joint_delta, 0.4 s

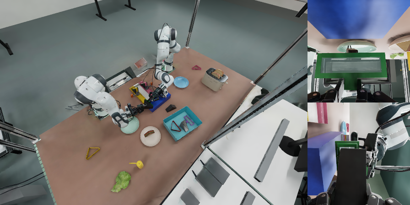R joints -6 27 20 -155 115 97 85, 331 -175 129, 23 97 1, 0 -1 100, 45. L joints -75 28 22 -122 -138 124 -30, 321 -115 156, 1 -96 -29, 100 1 -1, 22. Camera 871 -572 1204, -40 38 -83, 68 73 0

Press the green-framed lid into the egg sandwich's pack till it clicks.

R503501502499496506501460 L497495500497488507510479
